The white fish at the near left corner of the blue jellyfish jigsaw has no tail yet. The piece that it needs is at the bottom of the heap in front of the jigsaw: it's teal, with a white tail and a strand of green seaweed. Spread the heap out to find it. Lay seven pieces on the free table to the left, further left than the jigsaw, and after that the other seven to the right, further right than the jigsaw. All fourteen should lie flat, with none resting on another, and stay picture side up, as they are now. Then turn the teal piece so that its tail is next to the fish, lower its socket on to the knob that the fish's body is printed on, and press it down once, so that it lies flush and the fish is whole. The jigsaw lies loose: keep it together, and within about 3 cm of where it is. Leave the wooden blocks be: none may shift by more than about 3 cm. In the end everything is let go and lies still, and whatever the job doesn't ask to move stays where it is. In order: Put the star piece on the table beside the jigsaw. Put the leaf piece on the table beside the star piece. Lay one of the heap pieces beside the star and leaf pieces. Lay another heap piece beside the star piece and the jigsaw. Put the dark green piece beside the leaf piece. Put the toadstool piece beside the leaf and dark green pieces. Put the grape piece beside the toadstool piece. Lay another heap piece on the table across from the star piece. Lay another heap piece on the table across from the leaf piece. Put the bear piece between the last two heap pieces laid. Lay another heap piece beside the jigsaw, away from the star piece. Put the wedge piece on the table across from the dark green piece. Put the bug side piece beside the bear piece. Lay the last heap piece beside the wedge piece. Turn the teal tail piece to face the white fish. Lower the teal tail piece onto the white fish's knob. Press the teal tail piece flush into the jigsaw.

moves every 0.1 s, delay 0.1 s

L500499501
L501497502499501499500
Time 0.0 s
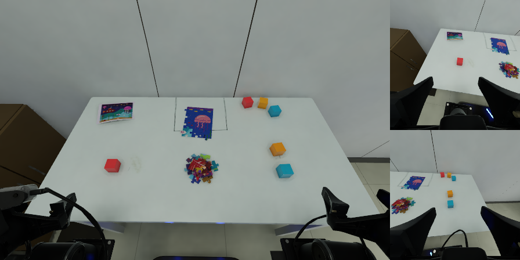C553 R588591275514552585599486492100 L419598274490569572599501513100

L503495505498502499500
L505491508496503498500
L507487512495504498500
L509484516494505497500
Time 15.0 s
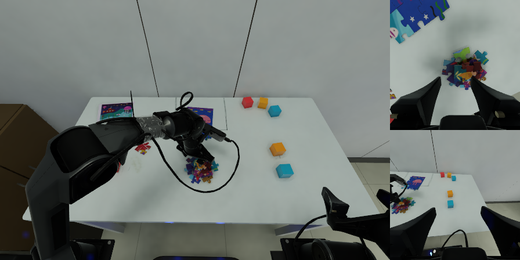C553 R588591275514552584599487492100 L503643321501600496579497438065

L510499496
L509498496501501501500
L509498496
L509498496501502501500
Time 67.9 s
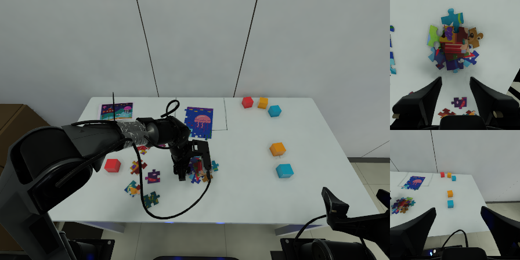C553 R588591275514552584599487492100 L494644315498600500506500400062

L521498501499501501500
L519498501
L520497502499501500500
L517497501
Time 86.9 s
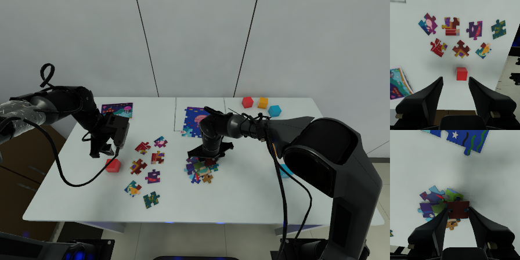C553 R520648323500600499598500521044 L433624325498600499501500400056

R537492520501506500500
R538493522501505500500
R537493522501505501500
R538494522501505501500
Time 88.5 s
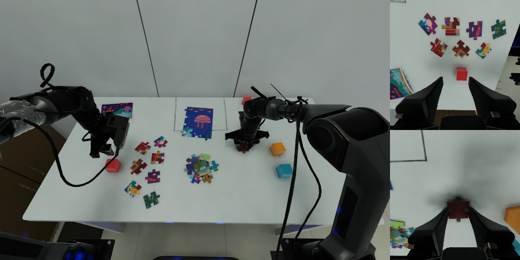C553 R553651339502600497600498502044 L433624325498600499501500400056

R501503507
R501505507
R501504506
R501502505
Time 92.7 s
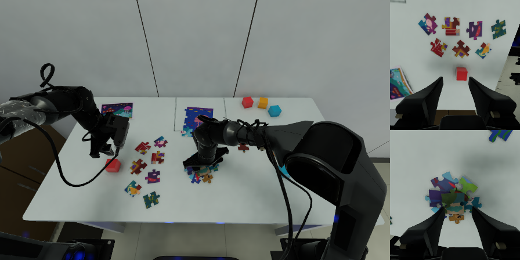C553 R512648314499600498593502536060 L433624325498600499501500400056

R492494495500496501500
R494494497
R496494497
R496494496
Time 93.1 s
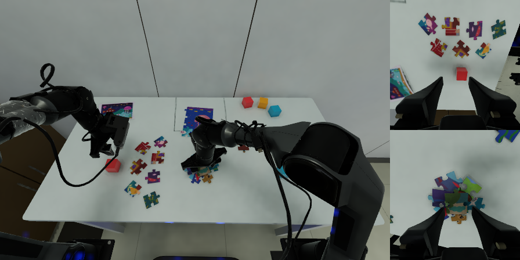C553 R510648314499600498592502538060 L433624325498600499501500400056

R497494496
R497494497
R498495499
R499495499
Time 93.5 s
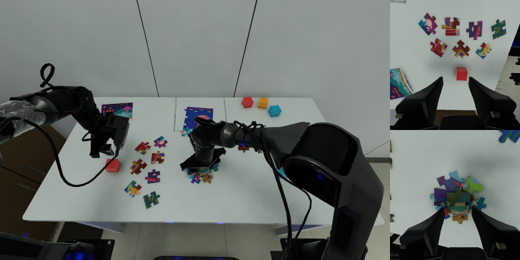C553 R509648313498600498592502539060 L433624325498600499501500400056

R500496499
R500497500
hold
hold
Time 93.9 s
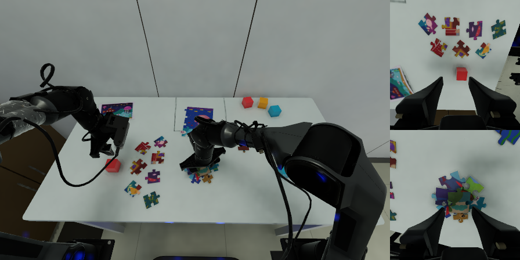C553 R509647313498600498592502540060 L433624325498600499501500400056

hold
R500504500500501500500
R500507500
R501510501501502500500
R502513500
R502515500500503499500
R502516499500503499500
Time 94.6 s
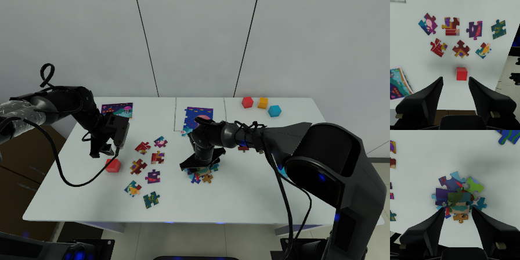C553 R509647313497600499592503539060 L433624325498600499501500400056

R503516499
R503513499
R503510499
R502509499
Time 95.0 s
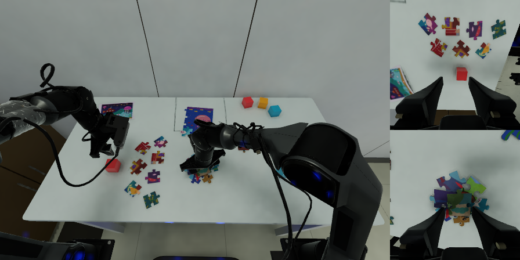C553 R509650313497600499593503538060 L433624325498600499501500400056

R503508499
R502507500
R502504500
R501502501
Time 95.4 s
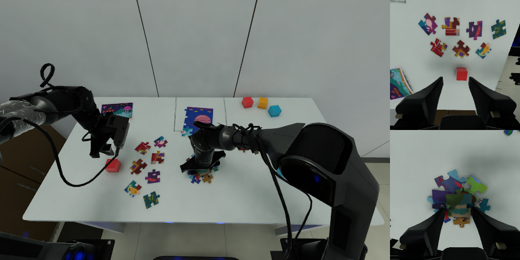C553 R510651313498600499593502537060 L433624325498600499501500400056

hold
hold
R500500500500500500487
R500500500500500500487
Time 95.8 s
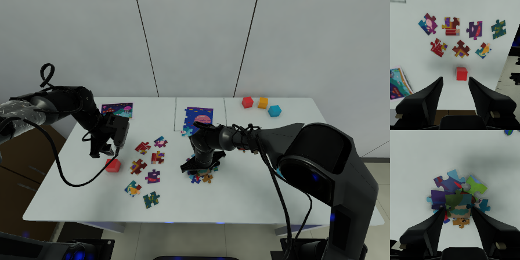C553 R510652313498600499593502537054 L433624325498600499501500400056

R501500500500500500492
hold
hold
hold
R501500500500500500506
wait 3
R501497499
R502493499
R516490493
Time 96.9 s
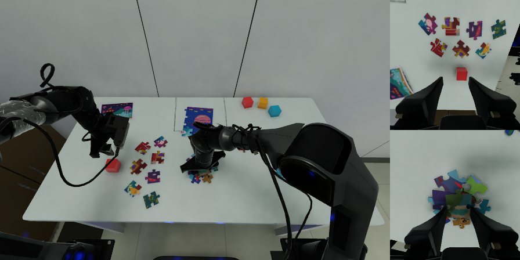C553 R510652313498600499593502537051 L433624325498600499501500400056

R528486487
R530485488501499500500
R531487490
R533490490502498502500
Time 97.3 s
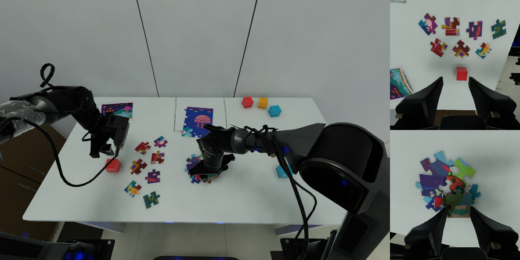C553 R520649307500600498593501537051 L433624325498600499501500400056

R532492490502498502500
R533494489502498502500
R533495488502498502500
R531495490502499502500
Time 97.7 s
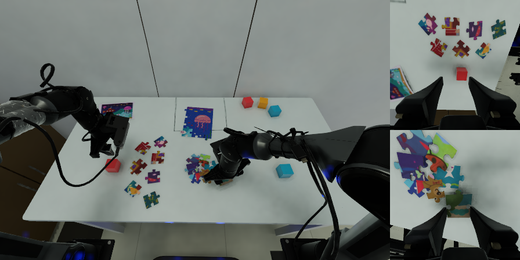C553 R532648301500600498592501539051 L433624325498600499501500400056

R532496489
R533497489502499502500
R531498489501498502500
R526502491501498502500
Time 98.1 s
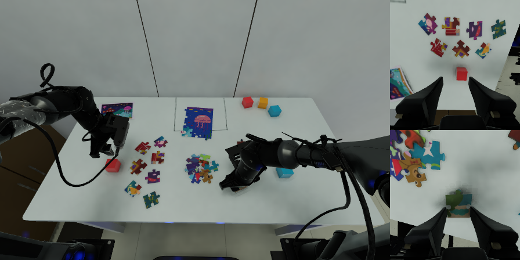C553 R544647296500600498592501540051 L433624325498600499501500400056

R520504494502499502500
R515505496502499502500
R512504497502500502500
R509502499
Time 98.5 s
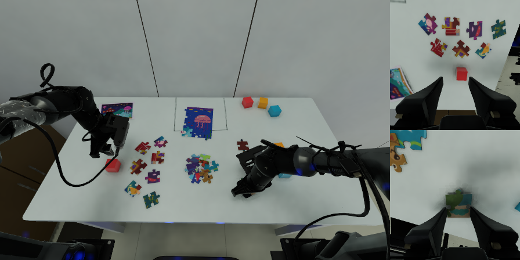C553 R551650293500600498591501541051 L433624325498600499501500400056

R507501500
R505500501
R502502502
R500504502
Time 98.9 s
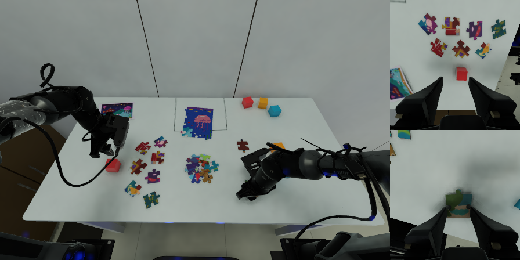C553 R554651292500600498591501542051 L433624325498600499501500400056

R499506503
R499505503
R499504502
R499502502
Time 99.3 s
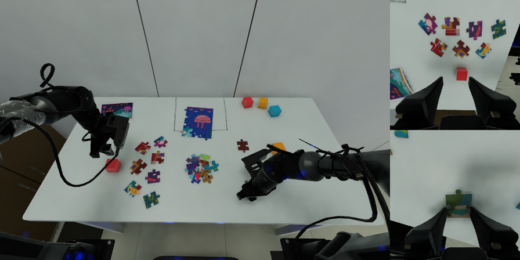C553 R554652292499600499591501542051 L433624325498600499501500400056

hold
hold
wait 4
R498494502500500501514
R497487502500500501509
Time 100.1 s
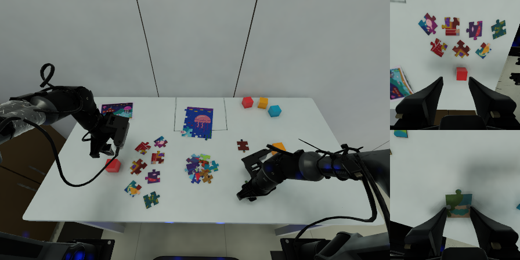C553 R554652292499600500591501542055 L433624325498600499501500400056

R483478507
R469471513
R458476517
R455483517500501501500
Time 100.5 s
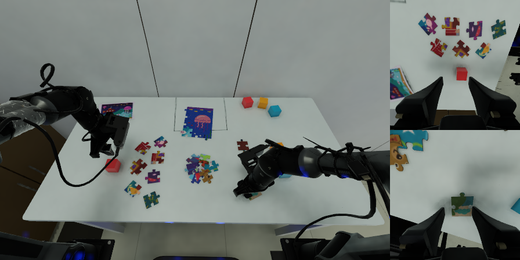C553 R548646295498600500590501543060 L433624325498600499501500400056

R463492513
R463497512
R462499512499500500500
R465499512
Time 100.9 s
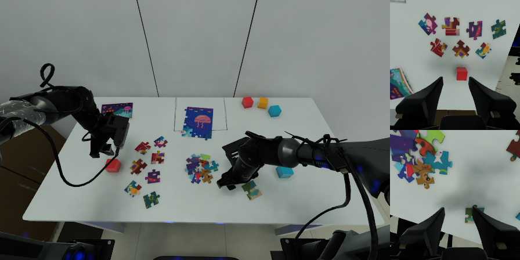C553 R535645300498600500590502543060 L433624325498600499501500400056

R464499513
R464500512
R466500511500500499500
R477500507
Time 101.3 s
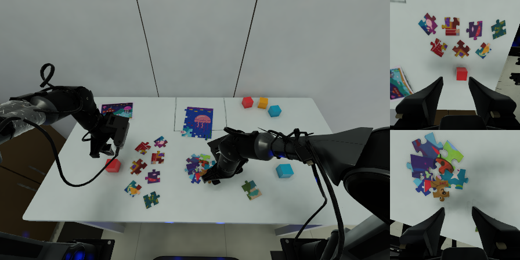C553 R524645304498600500590502543060 L433624325498600499501500400056

R481500506
R482500506500499500500
R482500507
R484499506
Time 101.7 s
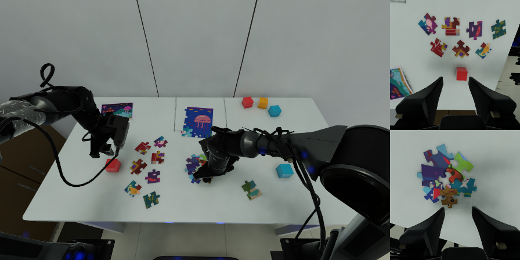C553 R519646306499600500590501544060 L433624325498600499501500400056

R486499505
R487499504
R488499503
R488499503
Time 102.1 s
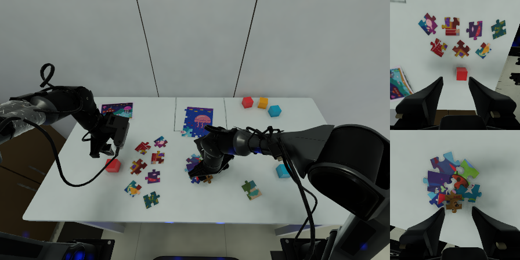C553 R516647308499600500590501545060 L433624325498600499501500400056

R488499503
R491498503
R494498502
R496498501
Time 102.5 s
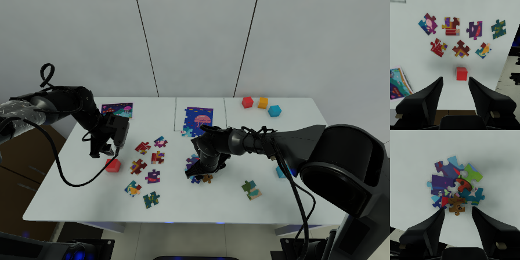C553 R514647308499600500590501545060 L433624325498600499501500400056

R496498500
R496497500
R496497501
R497498501
R498499500
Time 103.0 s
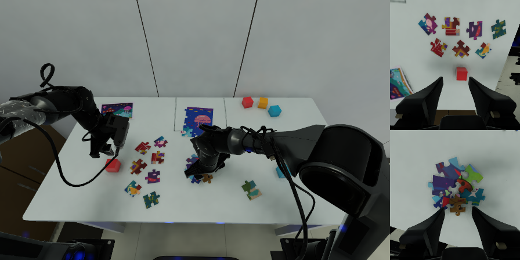C553 R513647309499600500590501545060 L433624325498600499501500400056

hold
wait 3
R498504503502499501490
R497507505503499502490
R497509507504500502495
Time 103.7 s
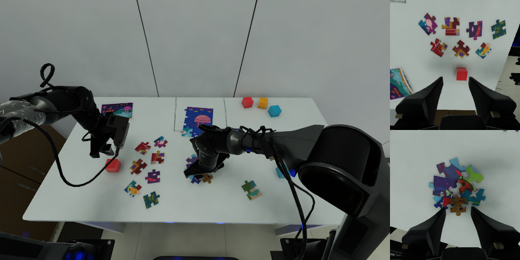C553 R512647309499600500589501545051 L433624325498600499501500400056

R498509506504500502500
R500509504503500501500
R501510502
R501511501
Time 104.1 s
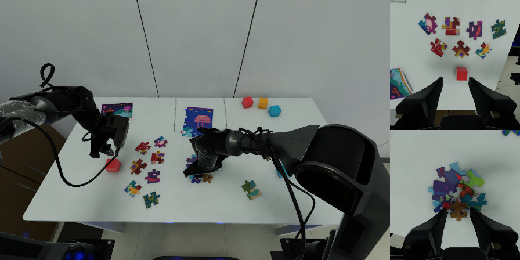C553 R512650310497600503590501544051 L433624325498600499501500400056

R501510500
R501507500
R501504500
R501503500
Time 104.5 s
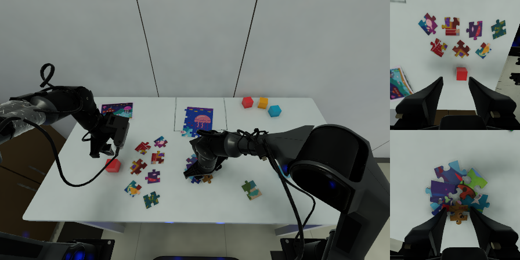C553 R512652310497600504590501544051 L433624325498600499501500400056

R501502500
hold
hold
hold
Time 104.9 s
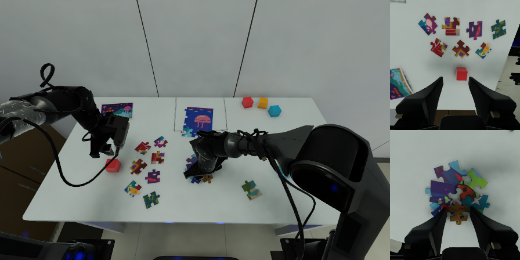C553 R512652310497600504589501545051 L433624325498600499501500400056

R501501500500500500485
R501501500500500500485
R501501500500500500492
R502501500
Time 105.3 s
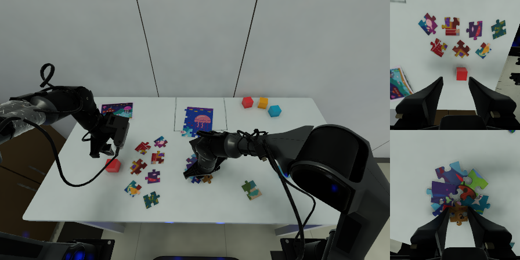C553 R511652310496600505589501545040 L433624325498600499501500400056

R502501500
R502501499
R502501499499500499506
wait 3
R500496499
R500492499
R501489500
R502486501
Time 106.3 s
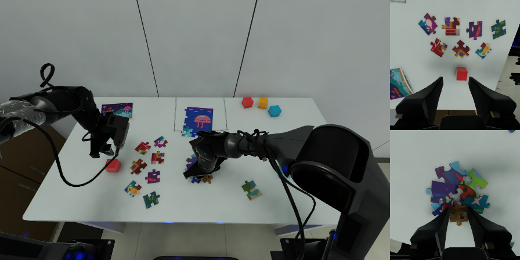C553 R512652310497600504589501545040 L433624325498600499501500400056

R514483506500501501500
R524479512501503502500
R525481514501503502500
R529484514500504502500
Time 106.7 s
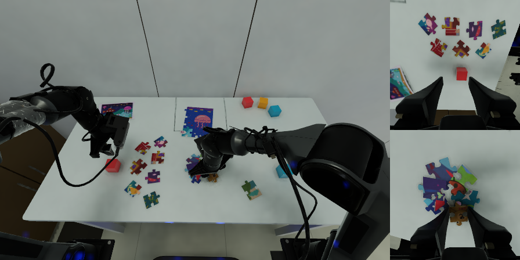C553 R518649311499600503590499544040 L433624325498600499501500400056

R532487514500503502500
R528489513500503502500
R529491514500503502500
R532491515501503503500
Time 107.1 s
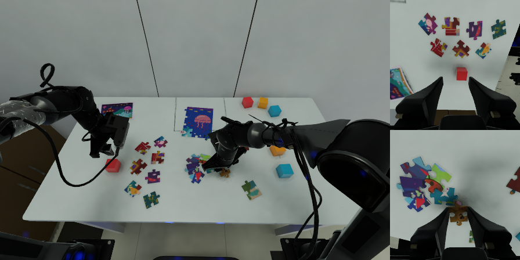C553 R530648315500600501591499541040 L433624325498600499501500400056

R528491514501503503500
R529493515501503503500
R529494516502503503500
R527494516502502503500
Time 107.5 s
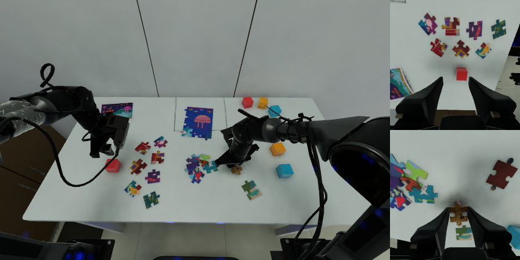C553 R543648318501600499593500538039 L433624325498600499501500400056

R522497515502503503500
R517499514502503503500
R513501513503503502500
R511502511502502502500
